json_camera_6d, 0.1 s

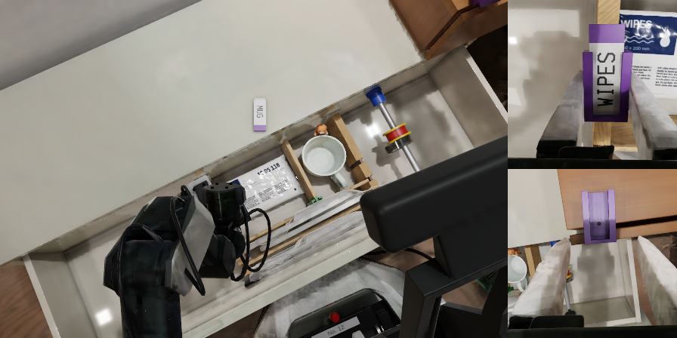R 387 -275 588, -17 -31 94, 95 -32 7, 56. L -78 97 860, -15 -15 98, 88 -47 6, 34. Camera 762, 0 -19 -98
{"right": {"position": [0.387, -0.275, 0.588], "rotation": [-0.276, -0.896, -0.348, 0.945, -0.318, 0.070], "gripper": 0.056}, "left": {"position": [-0.078, 0.097, 0.860], "rotation": [-0.445, -0.872, -0.204, 0.883, -0.466, 0.063], "gripper": 0.034}}

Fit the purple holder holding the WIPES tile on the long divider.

{"right": {"position": [0.386, -0.275, 0.588], "rotation": [-0.277, -0.895, -0.349, 0.945, -0.320, 0.069], "gripper": 0.056}, "left": {"position": [-0.073, 0.102, 0.869], "rotation": [-0.432, -0.882, -0.187, 0.887, -0.453, 0.089], "gripper": 0.000}}
